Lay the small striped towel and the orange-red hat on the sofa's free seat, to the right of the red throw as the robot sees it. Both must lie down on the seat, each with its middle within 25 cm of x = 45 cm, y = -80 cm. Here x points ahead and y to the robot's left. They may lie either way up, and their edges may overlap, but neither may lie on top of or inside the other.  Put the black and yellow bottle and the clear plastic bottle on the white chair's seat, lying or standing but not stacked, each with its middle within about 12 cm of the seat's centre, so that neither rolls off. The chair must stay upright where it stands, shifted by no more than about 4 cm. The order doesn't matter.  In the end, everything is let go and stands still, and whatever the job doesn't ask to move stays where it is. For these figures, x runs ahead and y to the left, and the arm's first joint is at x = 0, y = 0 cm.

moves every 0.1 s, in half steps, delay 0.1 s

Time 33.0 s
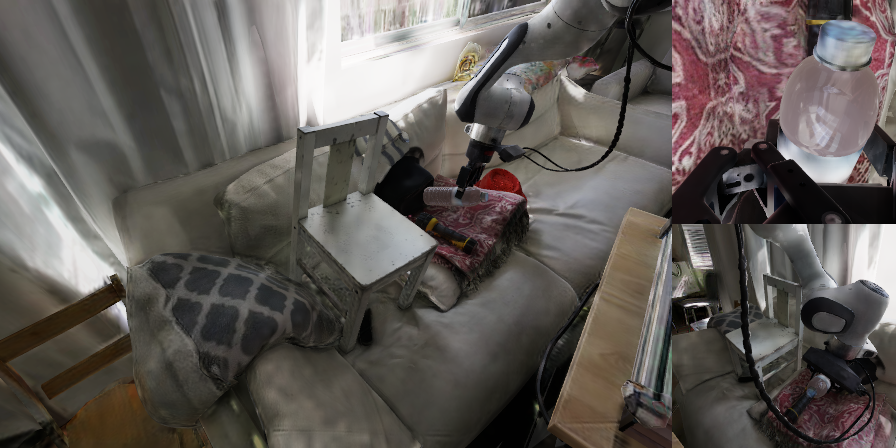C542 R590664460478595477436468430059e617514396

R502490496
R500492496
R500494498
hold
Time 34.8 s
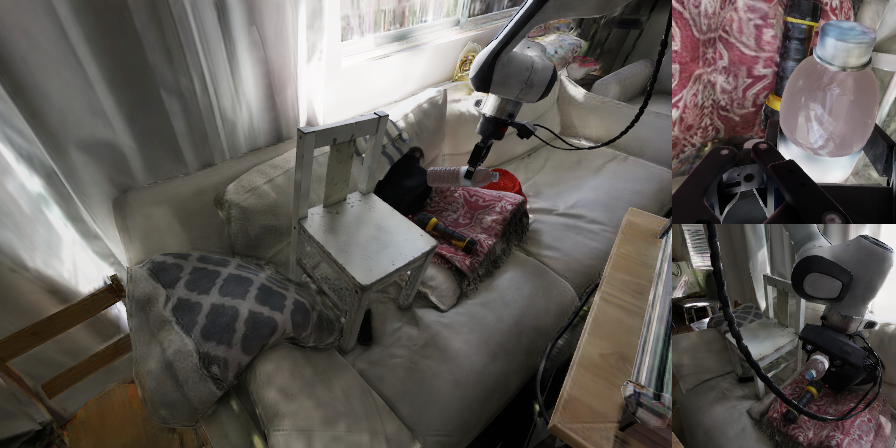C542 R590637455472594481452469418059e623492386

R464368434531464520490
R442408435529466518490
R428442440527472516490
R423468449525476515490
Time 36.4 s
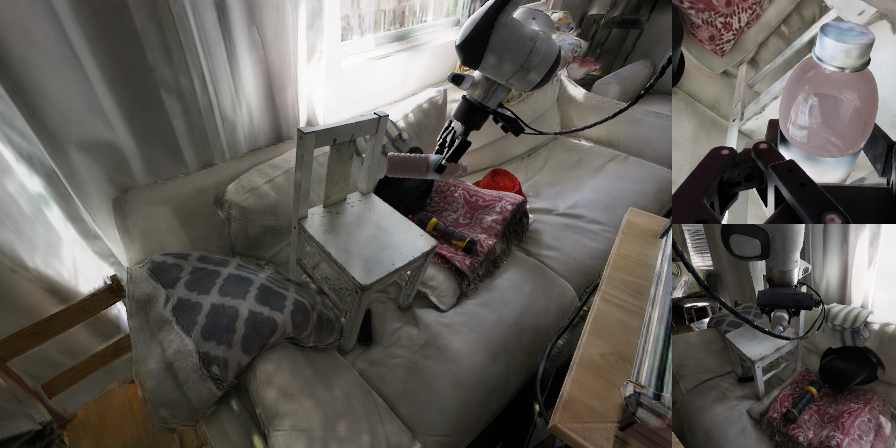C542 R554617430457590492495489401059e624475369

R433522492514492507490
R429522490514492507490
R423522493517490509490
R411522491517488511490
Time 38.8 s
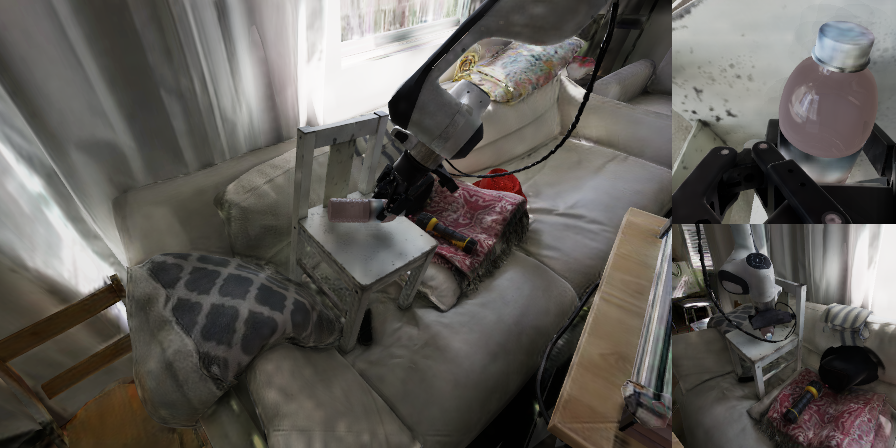C542 R517640415446584496517506402059e613502388

R497530512
R497528512
R499528512
R499528512
R499528512
R499528512
R499528512
R501528512
R501528512
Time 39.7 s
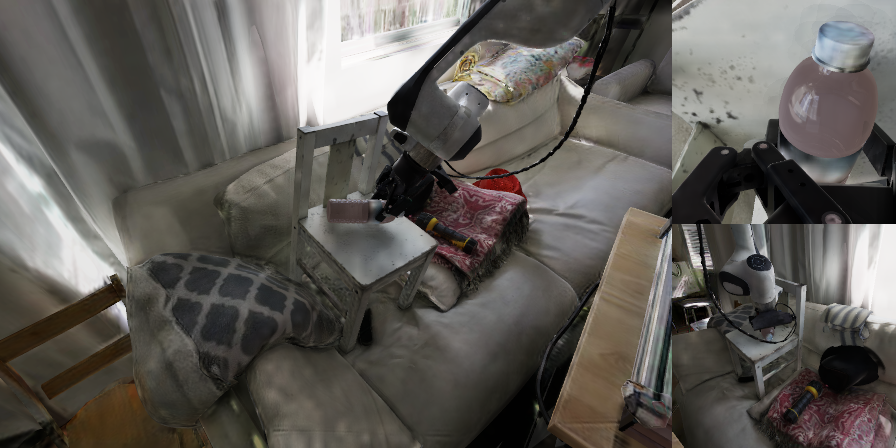C542 R517640415446584496517507402059e613503389

R498526508
R498522508
R498518508
R498516508
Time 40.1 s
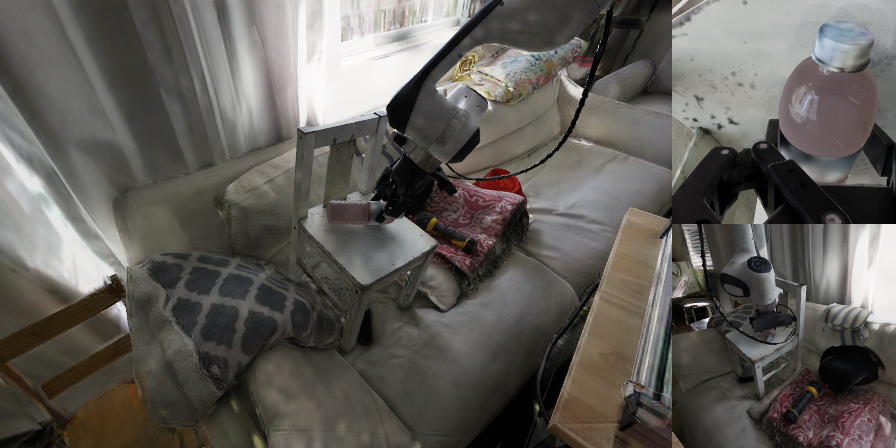C542 R517642416446584497517507402059e613504389

R498516506
R500516506
R500516504
R500514504
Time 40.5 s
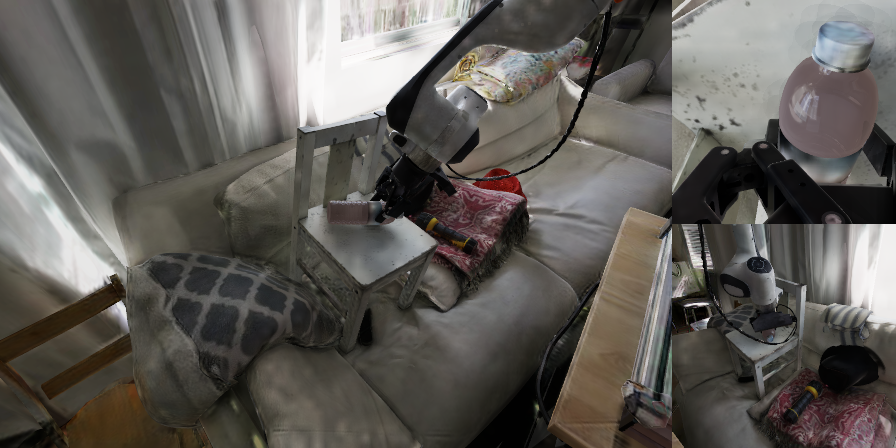C542 R517642416446584497517507402059e613504389

R498512504
R498510504
R498510504
R500510502
R500510502
R500510502
R500510502
R500512502
R500512502
R500510502
R500508502
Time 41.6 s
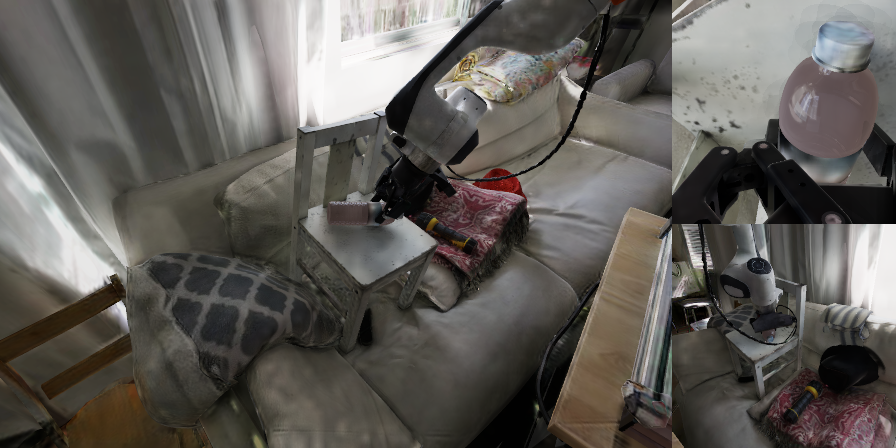C542 R517643416446584498516508402059e612505390

R500506504
R500506504
R500506502
R500506502
R500506502
R500506502
R500506502
R500506502
R500506502
R500506500
R500504500
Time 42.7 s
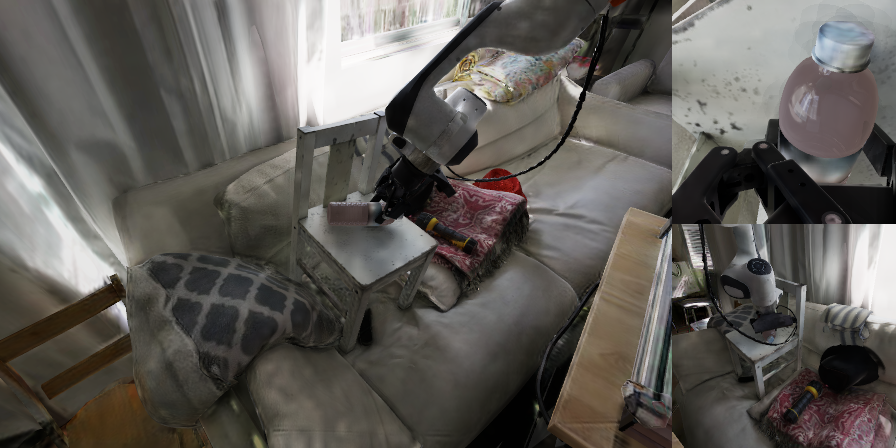C542 R517643417446584498516508402059e612505390

R500504500
R500504500
R500504500500500500520
R500504500500500500520
R500504500500500500520
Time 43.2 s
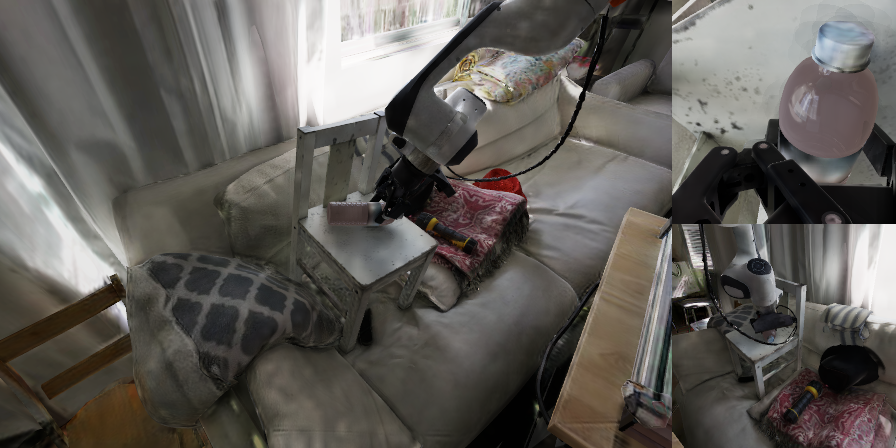C542 R517643417446584498516509402065e612506390

R502506498500500500514
R506508496500502498505
R506510496
R506508496
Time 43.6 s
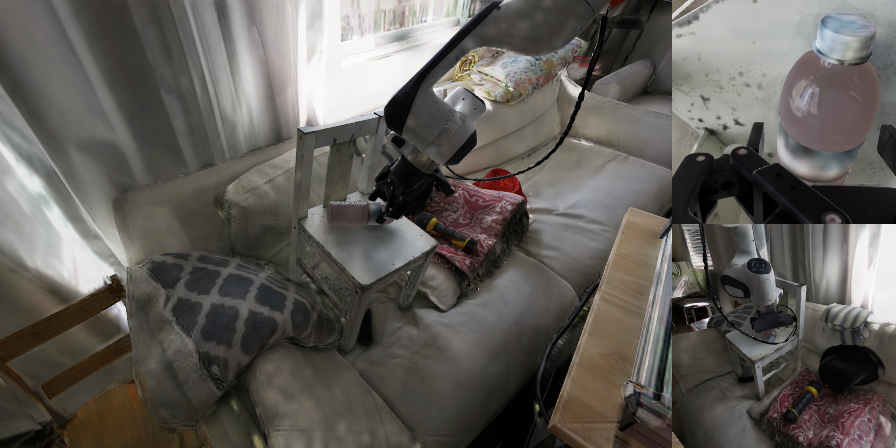C542 R516643417446584499516509402079e612506390

R506508496
R506506498
R506506498
R506506498
R506506496
R506506496
R506506496
R506506498
R506506498
R504504498
R504504498
R504502498
R504502498
R504502498
R504502498
R504502498
R504502498
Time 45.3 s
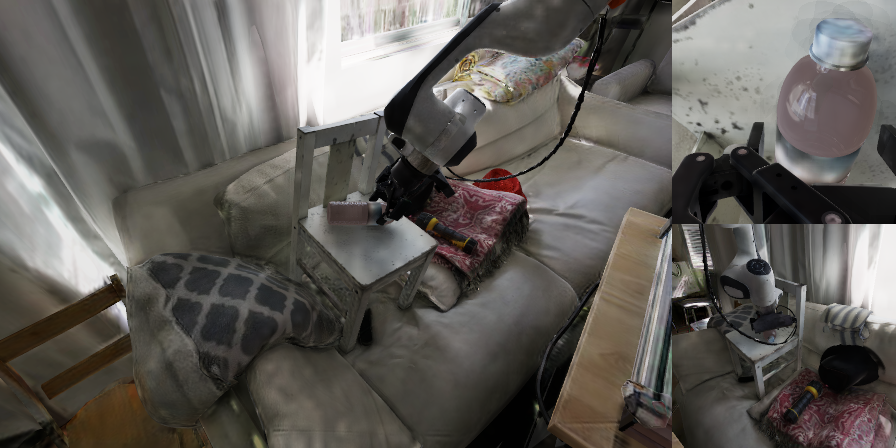C542 R516643417446584499516509402079e612506390

hold
hold
hold
R512474499502498492500
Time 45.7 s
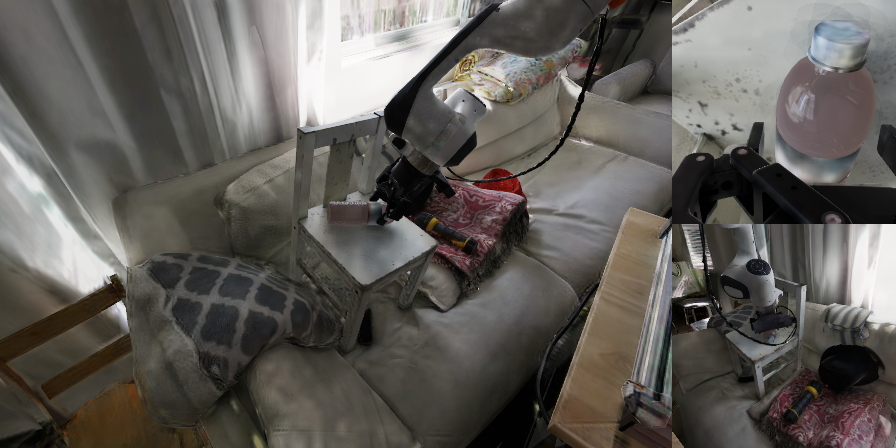C542 R517643417446584499515508402079e612506389

R524446501503500484500
R548408505504502472500
R542402499502502474500
R558368498504502466500
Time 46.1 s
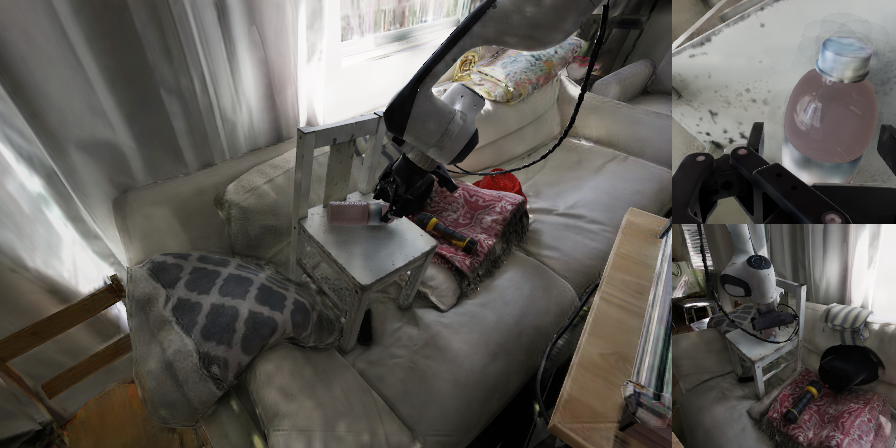C542 R520641419453588501516510402079e607499382

R599382510496520468500
R648406527488538469500
R681442541482550473492
R696470552480554475492
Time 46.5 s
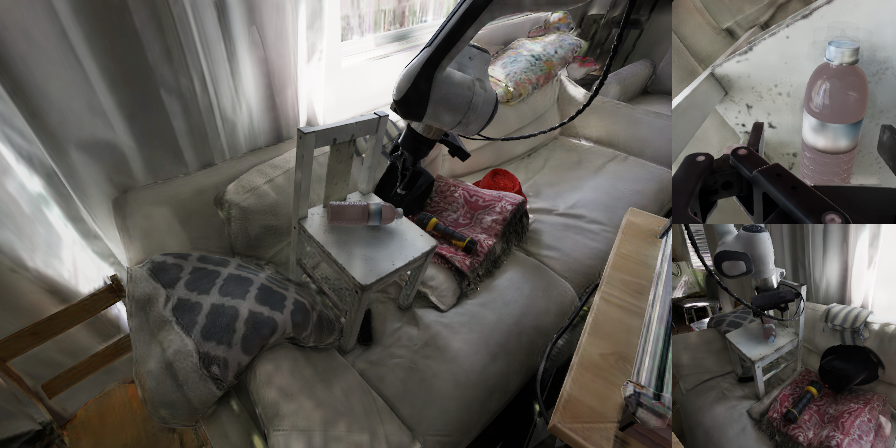C542 R529626424465593507508510401078e602484365

R694502554478558475489
R682522553478560475500
R655558543478562475495
R633586538480562475500
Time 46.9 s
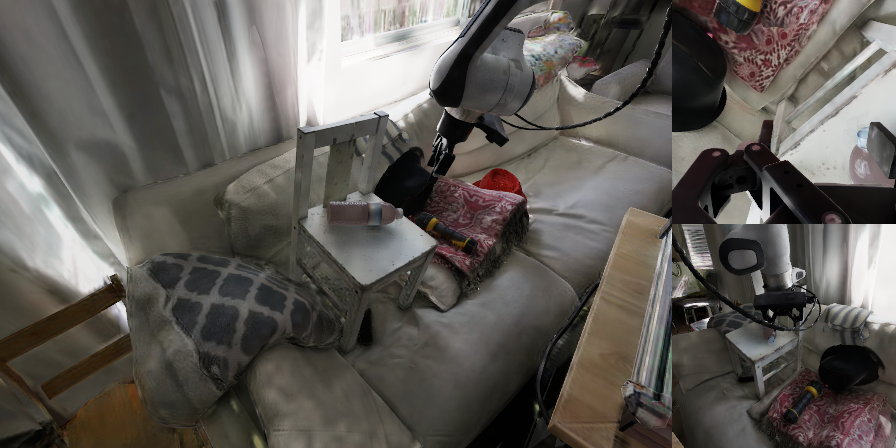C542 R560627437479597508476502403066e606481365

R604626534482560475500e459580557
R584654533482558475500e446610569
R564662536485554477500
R555662545487550479500
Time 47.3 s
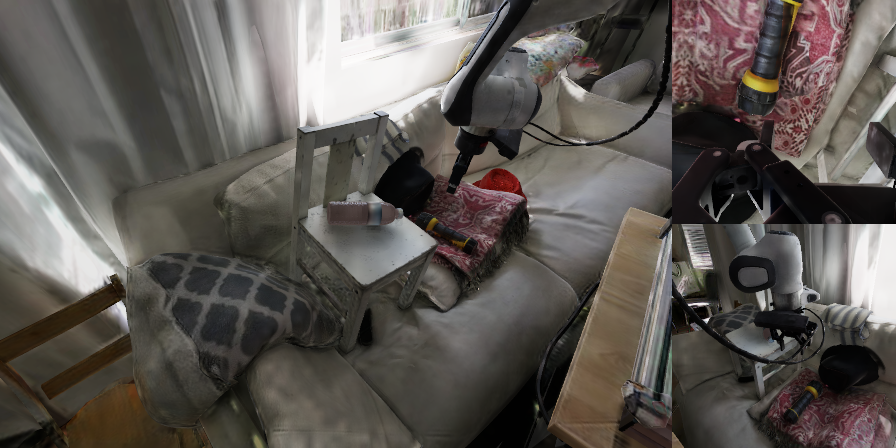C542 R575645440491600504449499414066e602491371

R543632543491540483500
R530602538491532487500
R516560527494522492500
R507528520494514496500
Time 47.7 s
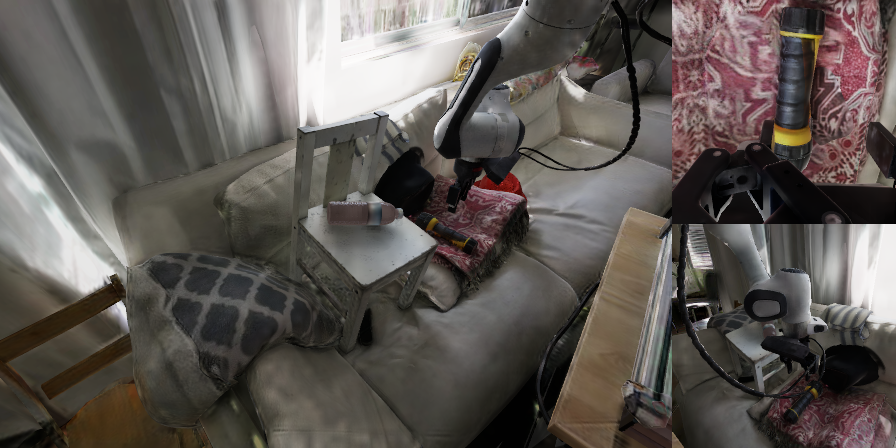C542 R581663444499600502436501423066e596505377

R503506512494510498500
R502496508494508500500
R504494504494506500500
R506496502494506498500
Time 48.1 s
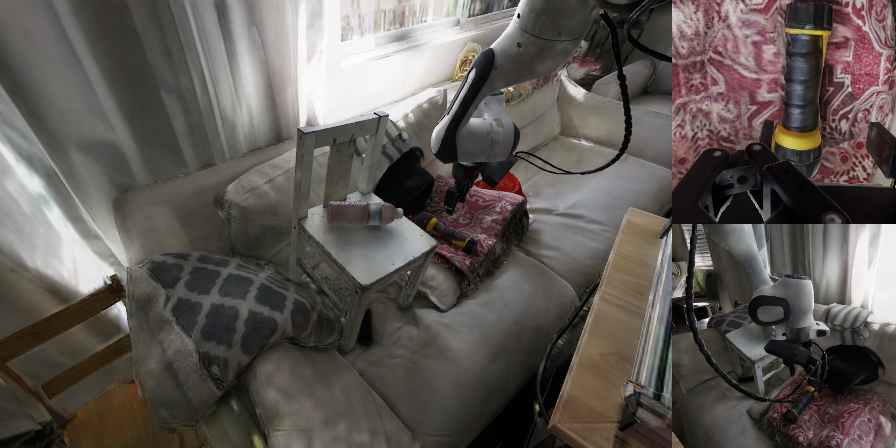C542 R581664446499600503435502424066e595508378

R506496500494506498500
R506496500494506498500
R506496500494506498500
R506496500494506498500
R506496500494506498500
R506496500494504498500
R504498500
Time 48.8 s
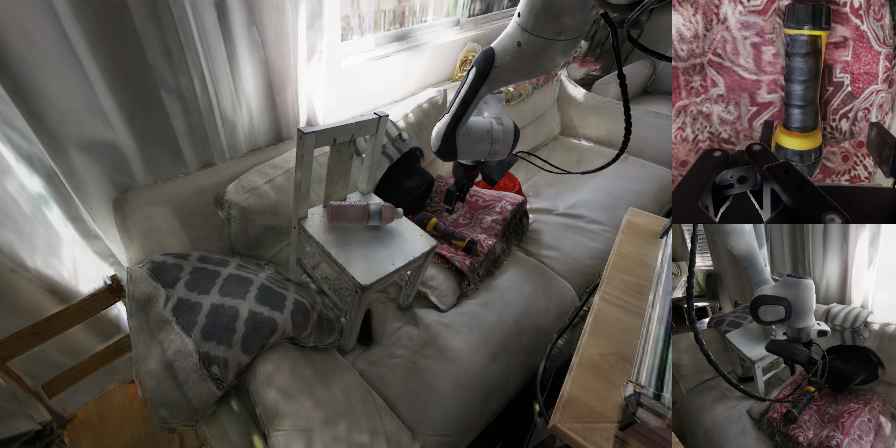C542 R581664446499600501433500426066e595508378

hold
hold
hold
hold
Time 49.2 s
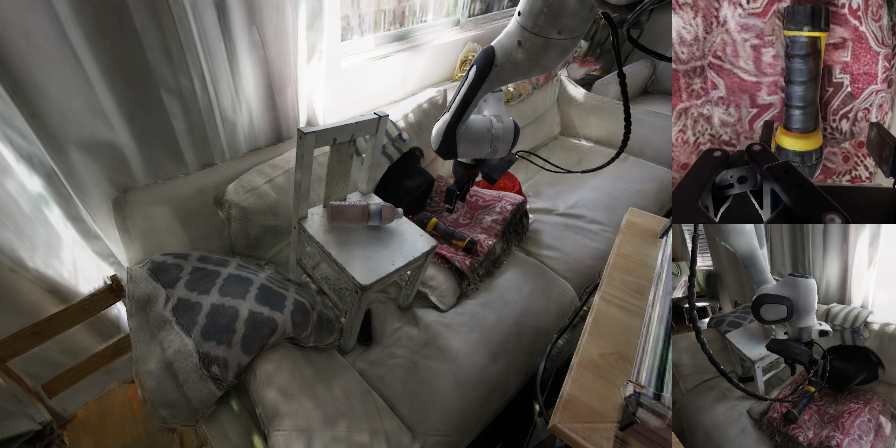C542 R581664446500600500433500426066e595508378

R500530502
R496558504
R493580508
R491602511
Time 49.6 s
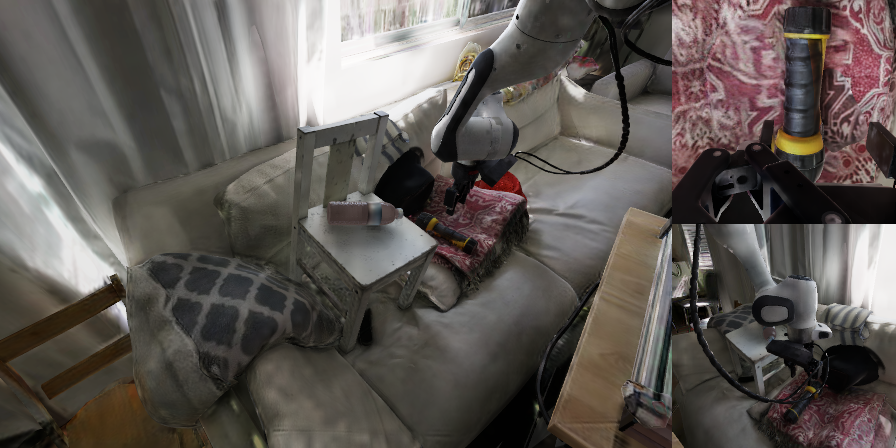C542 R581667446501600499433500426066e594512379

R487612513
R487588515
R487578517506502504500
R487568517506502504500
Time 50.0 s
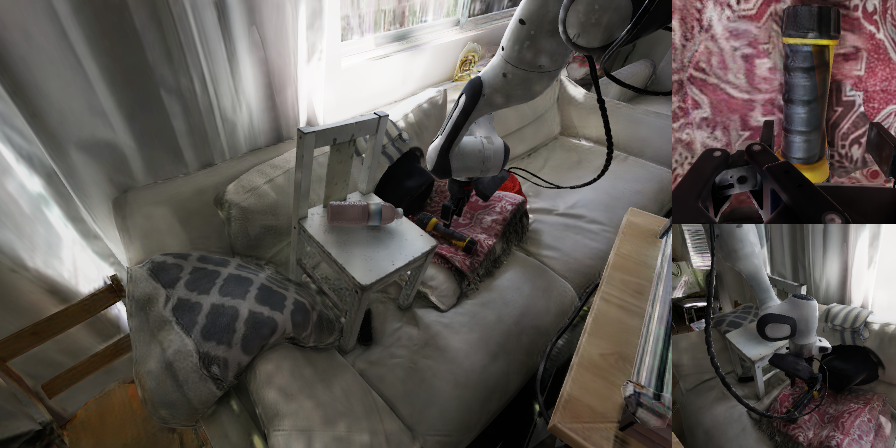C542 R581680445502600497433499426066e594522383

R487566515506502504500
R489570515506502504500
R489574515506502504500
R491576513506502504500
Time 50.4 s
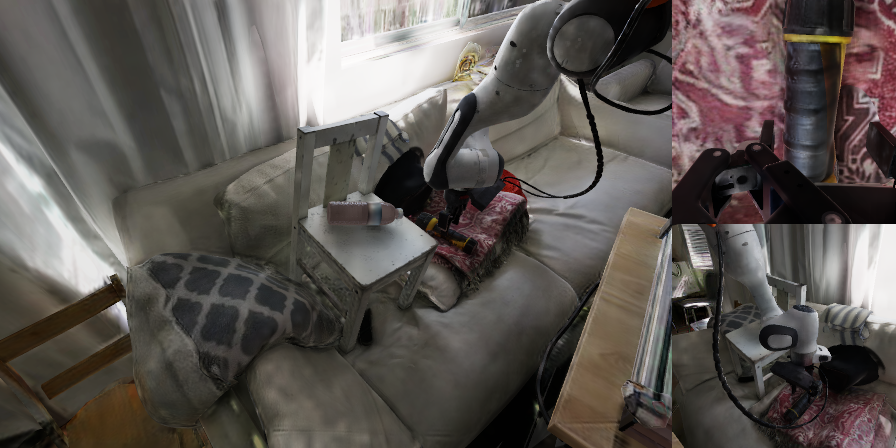C542 R581688446501600497433499426066e593530384

R491558513506502504500
R491540513508502504500
R489522513508502504500
R489510513506502504500e513510511
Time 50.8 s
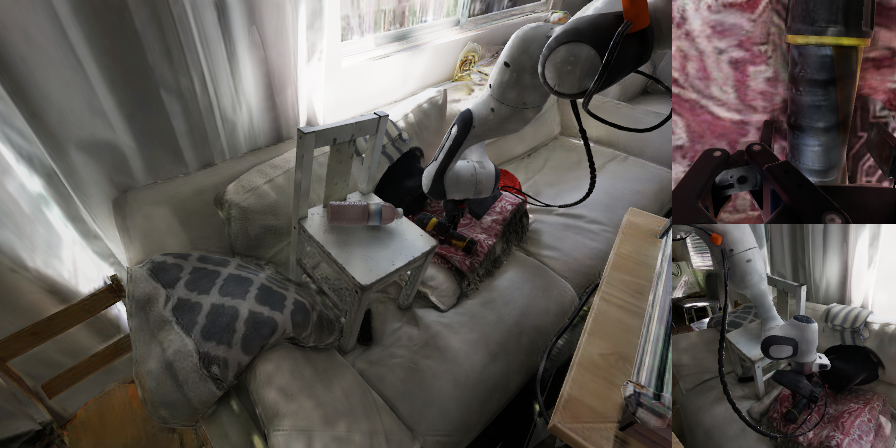C542 R581695446502600497433499426066e594536385

R491506511506502504460e513504511
R493506508506502504460
R494504506504502504460
R494504504504502504460
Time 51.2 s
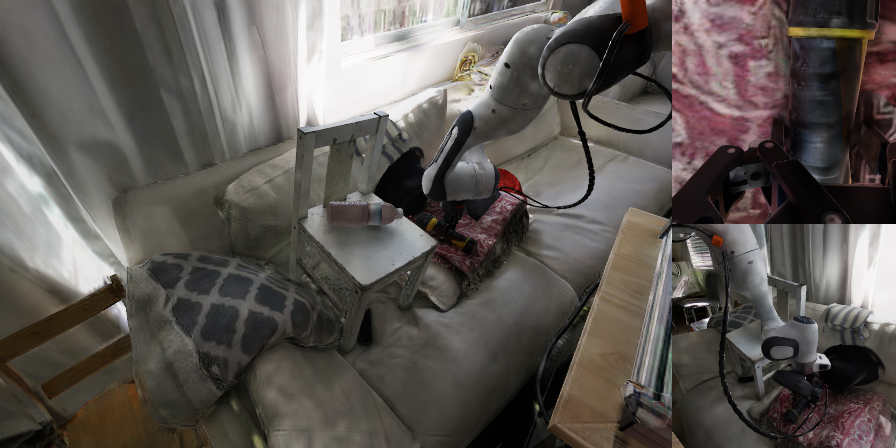C542 R580695447502600498433500426044e594536386

R492504502504502504460
R492504502504502504460
R492504502504502504460
R492504502504502504460
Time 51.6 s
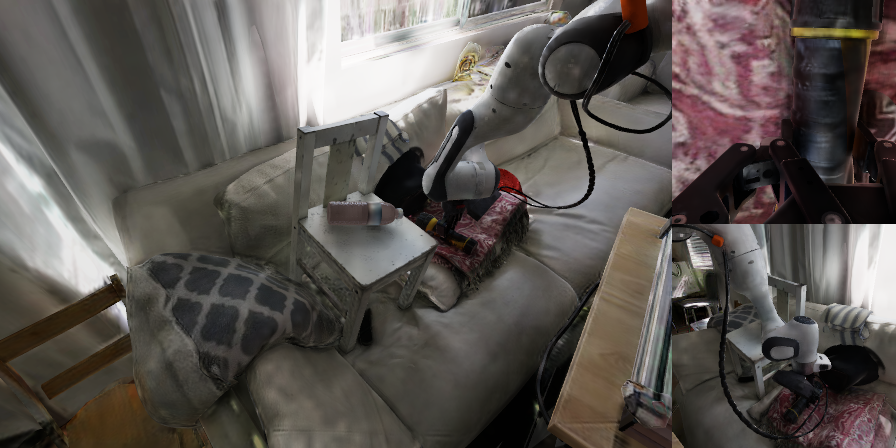C542 R580695447502600498433499426041e595536386

R492504502504502504490
R492504502504502504490
R492504502
R492504500
R496460498
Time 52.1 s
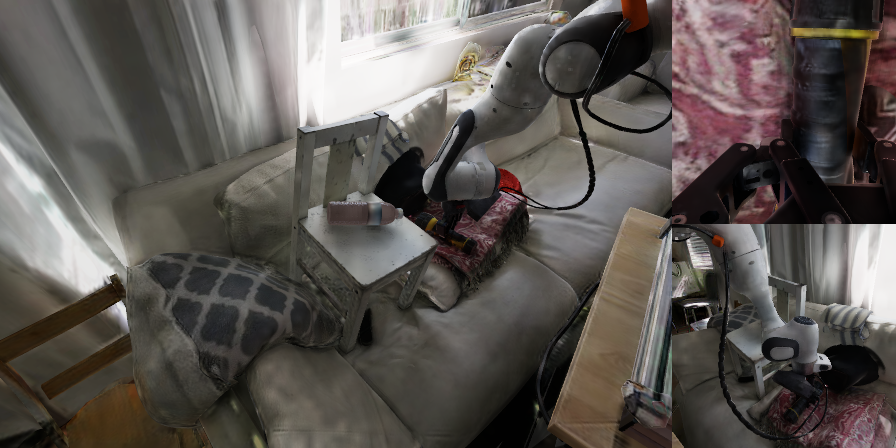C542 R580695447500600499432499427041e595536386

R500416496
R504374492
R507338488
R511358485
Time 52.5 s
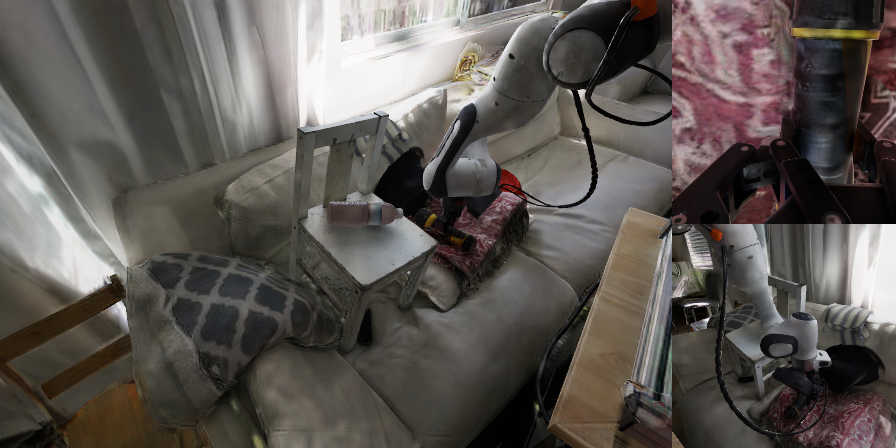C542 R579688449499600501431500427041e596529386

R517348479
R524346470496496496490
R526378468494496494490
R524408468494496496490
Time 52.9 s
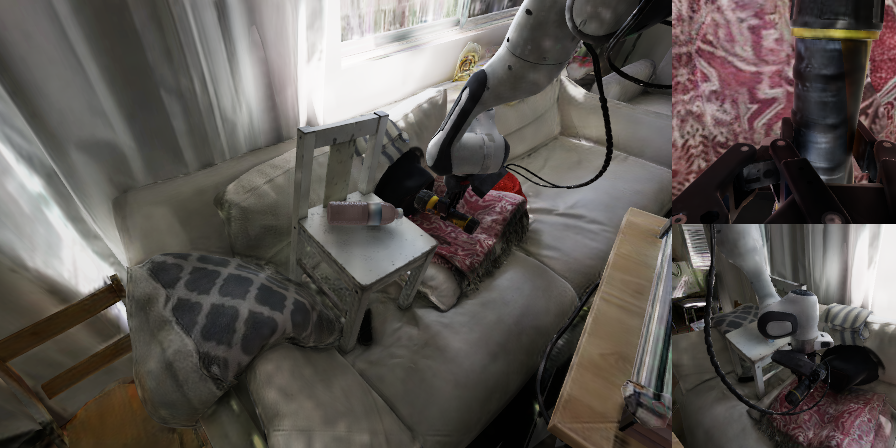C542 R578671450498600503432501427041e596516383

R522440471494498496490
R522462475494498496490
R521472479494498496490
R517472485494498496490
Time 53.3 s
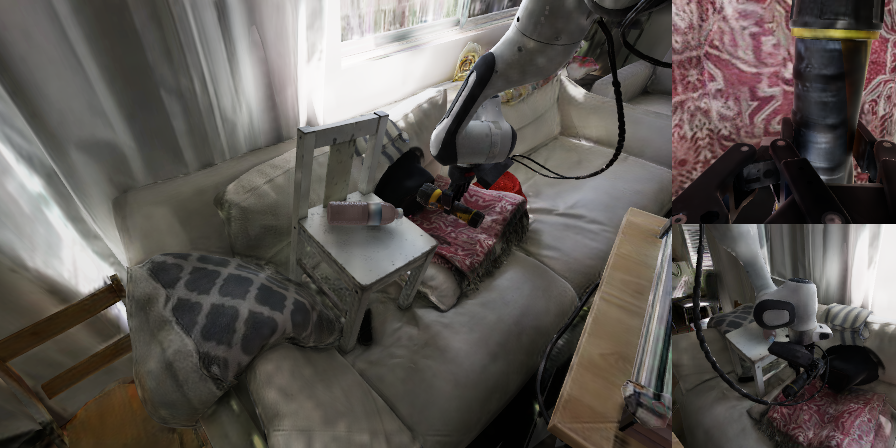C542 R579667448498600502432500427041e597510381

R513470487496498496490
R511470489
R511468489
R511468489
R511470491
R513470491
R513470491
R513470491
R513470491
R509424483496488500490
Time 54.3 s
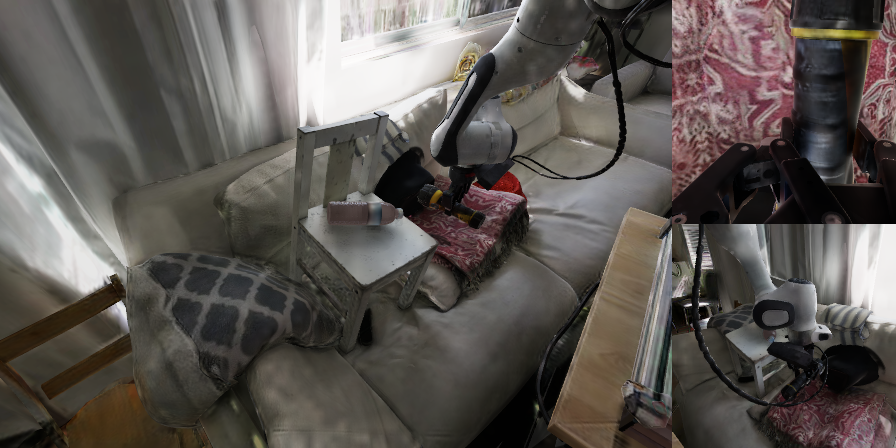C542 R580667447499600502432501427041e597508380

R505382476498478502490
R496346470498468506490
R494326462498464508490
R487324451499462510490
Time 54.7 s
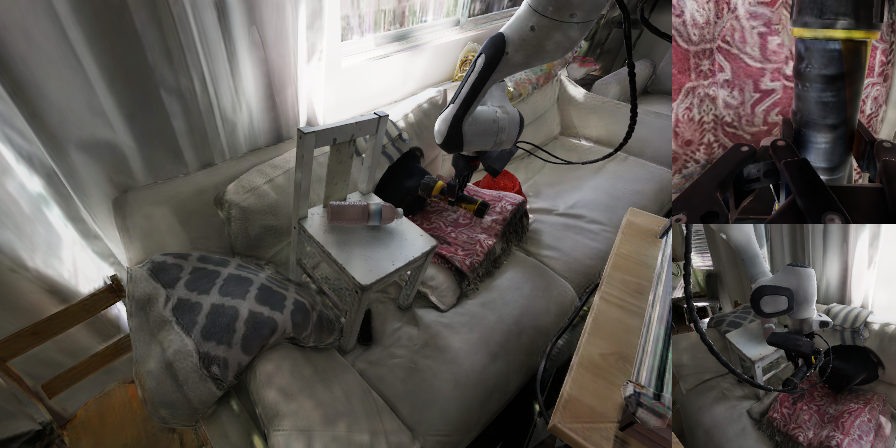C542 R579652447498600502441501419041e600498375

R482330441499460510490
R461354422499456512490
R440376409499454512490e564398426
R430414408501458510490
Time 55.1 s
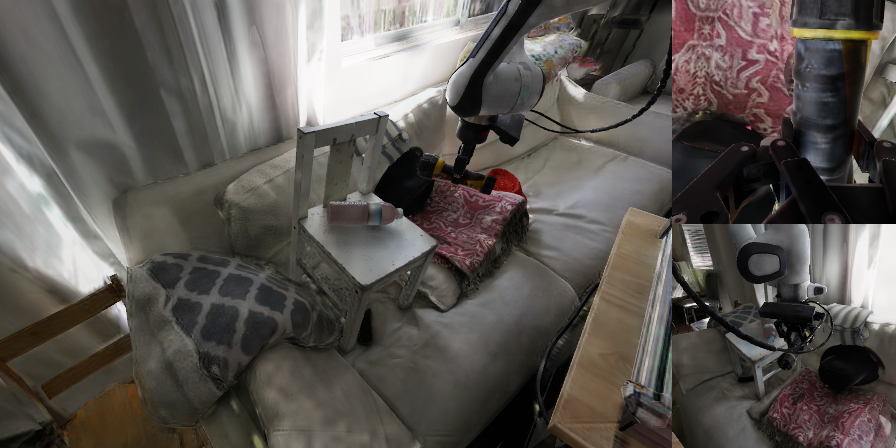C542 R573630440493600502458499409041e606482366

R425446412501462510490
R425468422500468508490
R426484434502470508490
R424490442504472508490
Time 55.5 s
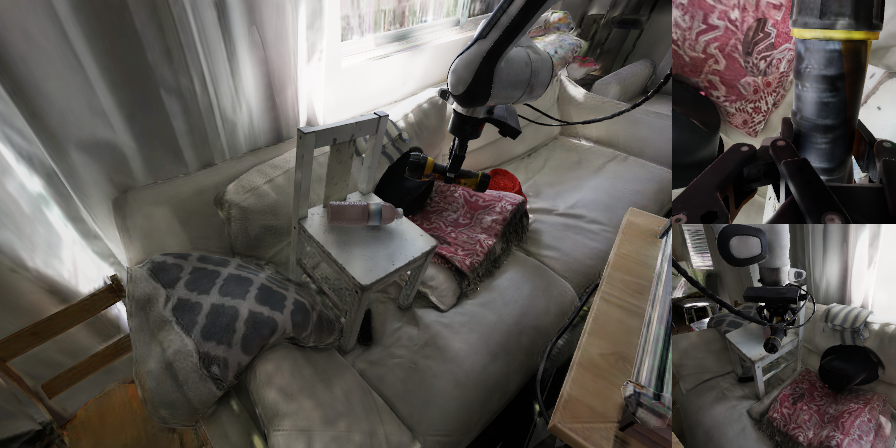C542 R563625428489599499472496404041e610476360

R421492447504472508490
R444490467504480506490
R442490467506482508490
R436490468506480508490
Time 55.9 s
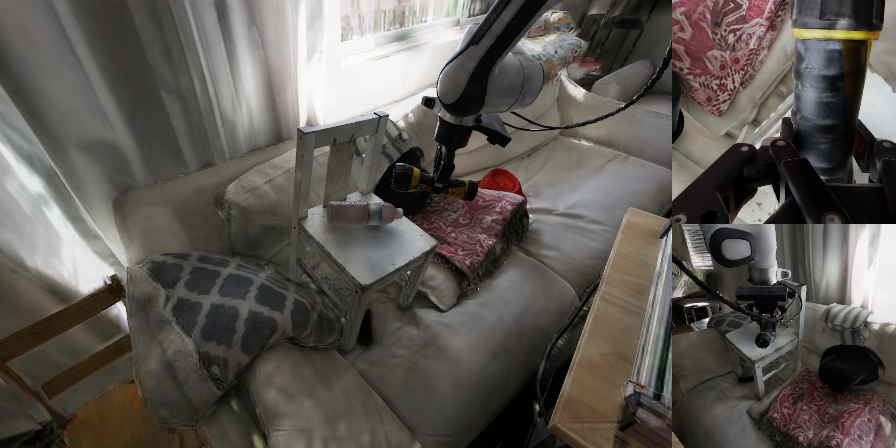C542 R553625419488599498484496401041e608476358

R425492460507478510490
R440492470506482508490
R434494468506482508490
R430496466504480508490
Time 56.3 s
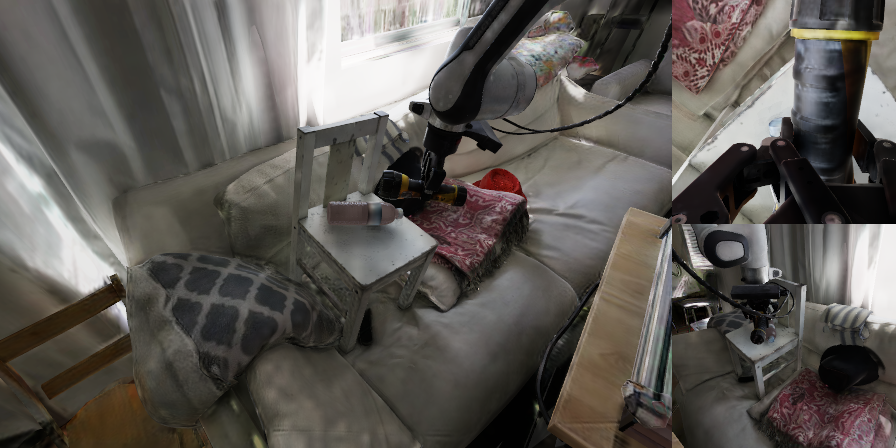C542 R544624411485599497493496400041e606476355

R419496461505476510490
R434498476504482508490
R428502476506482508490
R422508475506480508490
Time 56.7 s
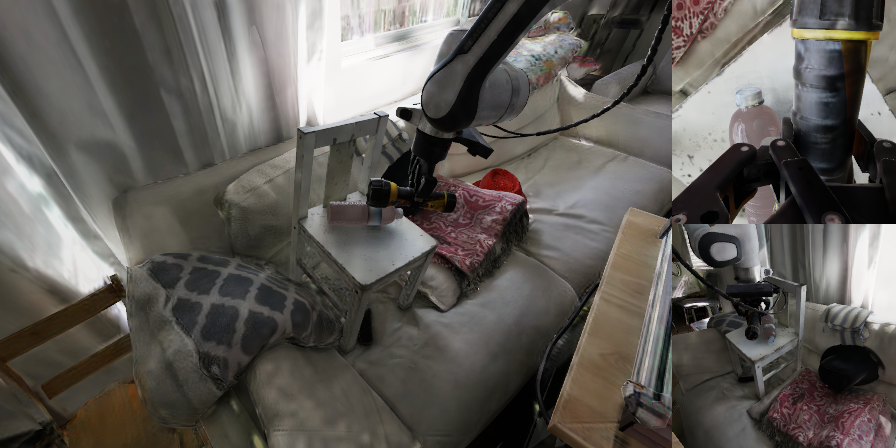C542 R537624404484599496502496400041e605476354

R412512467507476510490e473524512
R408534466505478510490e461540520
R412554471504480508490
R423566483504486508490
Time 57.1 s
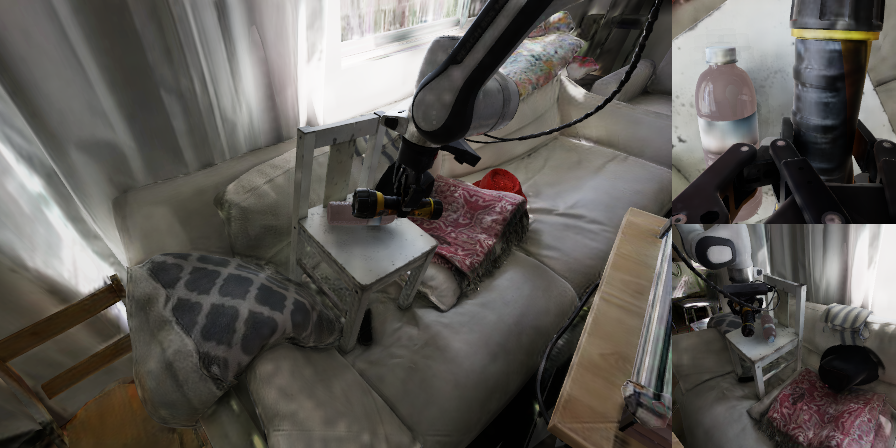C542 R526626395482598495513498401041e601478354

R440558498504490506490
R452558509502494506490
R459554515502496506490
R463548516502498506490
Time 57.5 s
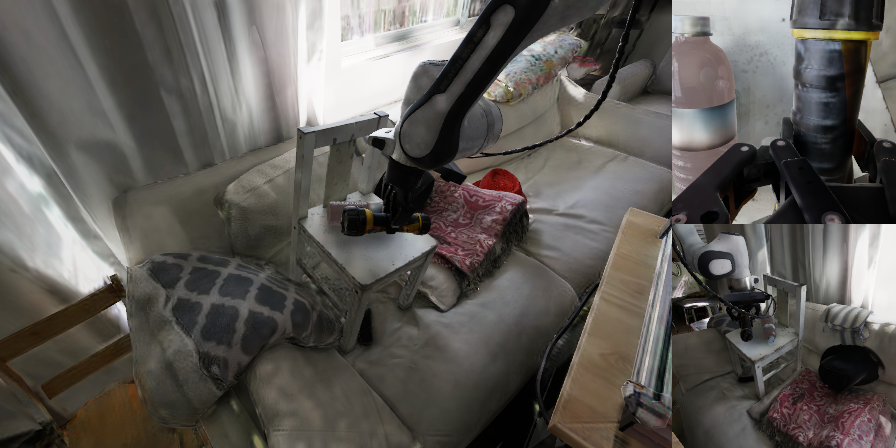C542 R522633393482598495517498401041e596484356

R465544514502498506490
R467538514502498506490
R469532512502498506490
R471528512502498508490
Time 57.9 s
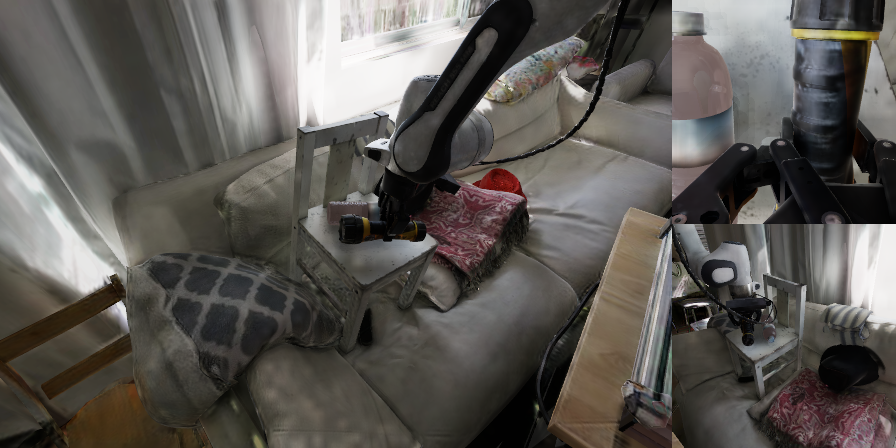C542 R521639393482598495517498401041e593488357

R471526512502498508490
R473524512502500506490
R473524512500500506490
R475518512500500506490
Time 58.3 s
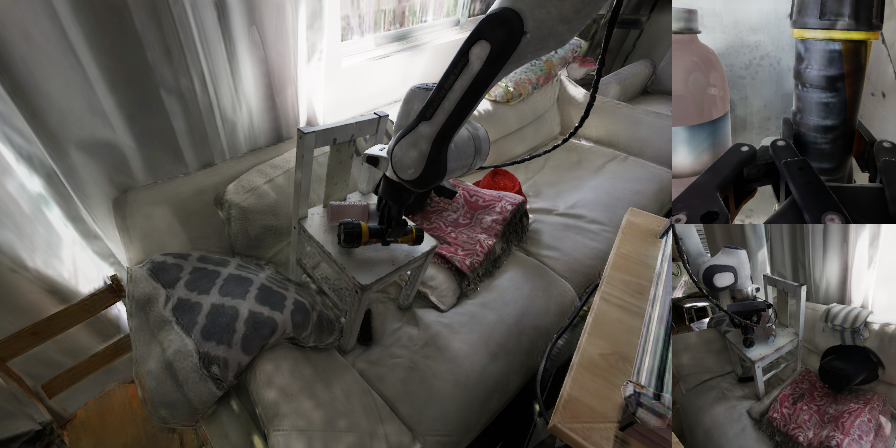C542 R520643393482598496517499402041e591490358

R475514512502500506490
R477508511502500506490
R477506511502500506490
R477504509500500506490
